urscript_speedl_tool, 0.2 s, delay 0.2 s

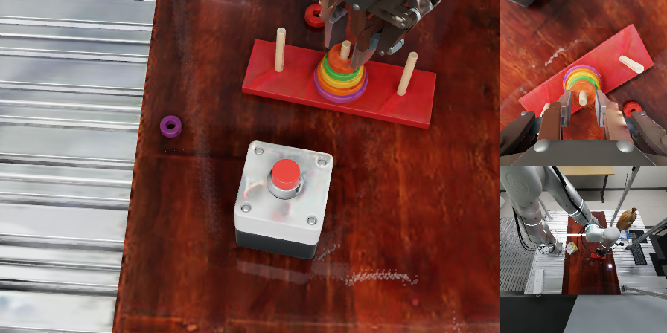R 90 487 370, -1 100 0, -68 0 73, 25. Camera 552, 0 89 45, 100 0 0

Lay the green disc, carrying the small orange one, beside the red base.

speedl(in_tool([0.000, 0.004, 0.003, 0.00, 0.00, 0.00]), a=5)
rq_move(188)
